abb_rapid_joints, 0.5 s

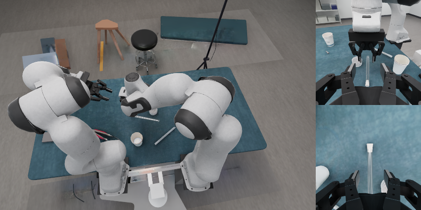R joints 72 5 -26 -140 7 146 -82, 343 101 133, 0 4 -100, 97 -23 -1, 47. L joints 13 6 16 -131 -43 82 105, 379 260 257, -22 -88 -42, -97 24 1, 47. Camera -164 -9 1095, 48 -2 -88, -5 -100 0
T_ROB_R: MoveAbsJ [72.0,5.5,-26.2,-140.2,7.1,146.3,-81.6], vmax, fine, tool0;
T_ROB_R: g_MoveTo 46.9;
T_ROB_L: MoveAbsJ [13.1,5.5,16.5,-130.5,-42.9,81.9,104.6], vmax, fine, tool0;
T_ROB_L: g_MoveTo 47.1;

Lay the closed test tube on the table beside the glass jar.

T_ROB_R: MoveAbsJ [72.9,4.5,-26.8,-141.0,3.7,144.8,-77.8], vmax, fine, tool0;
T_ROB_R: g_MoveTo 46.7;
T_ROB_L: g_MoveTo 47.0;
